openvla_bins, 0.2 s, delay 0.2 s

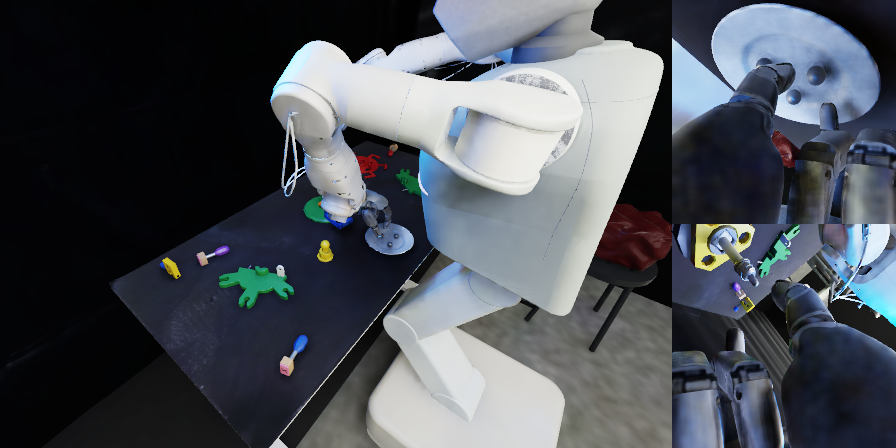R -3 -300 952, -15 99 5, 94 16 -31, 42, tips -51 -68 202, -48 -121 203, -26 -75 100, -5 -78 93, 13 -85 83. L 135 20 930, 25 82 52, 37 -58 73, 36, tips -45 74 197, -45 119 198, -25 77 99, -4 79 94, 15 84 84. Camera 622, 0 -79 -62

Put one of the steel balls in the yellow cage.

128 128 128 128 128 128 118 128 128 128 128 128 128 128 128 128 128 128 128 128 128 128 128 130 129 128 128 128 95 128 128 128 128 128 128 128 128 128 128 128 128 128 128 128
